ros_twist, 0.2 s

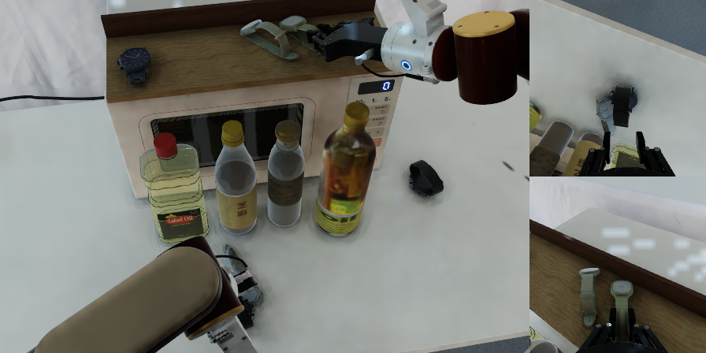R 731 -100 310, 78 47 -42, 50 -86 -3, 14. L 462 80 85, 37 -13 -92, -27 93 -24, 32. Camera 110 90 833, 59 -11 -80, -18 -98 0

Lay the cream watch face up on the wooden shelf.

right_twist: {linear: {x: 0.004, y: 0.001, z: -0.017}, angular: {x: 0.00, y: 0.00, z: 0.00}}
right_gripper: {position: 0.000}
left_twist: {linear: {x: 0.000, y: 0.000, z: 0.000}, angular: {x: 0.00, y: 0.00, z: 0.00}}
left_gripper: {position: 0.032}
